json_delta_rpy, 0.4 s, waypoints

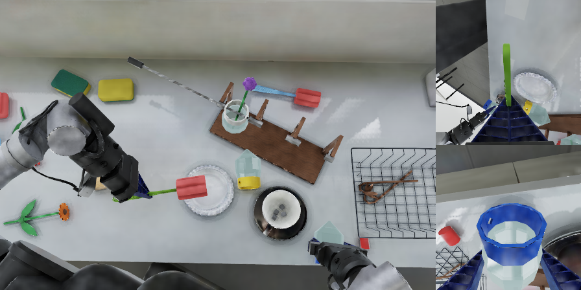R 322 -276 53, 25 7 -97, -33 94 -1, 76. L 206 205 166, -19 -54 -82, 71 51 -50, 0. Camera 196 3 1002, 24 12 -96, 45 -89 0

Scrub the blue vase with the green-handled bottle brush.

{"right": {"position": {"x": -1.9, "y": -1.5, "z": -15.0}, "rotation": {"roll": 0.0, "pitch": 0.7, "yaw": -0.3}, "grip": 0.91}, "left": {"position": {"x": 0.2, "y": 0.2, "z": -0.2}, "rotation": {"roll": 0.1, "pitch": 0.0, "yaw": 0.0}}}
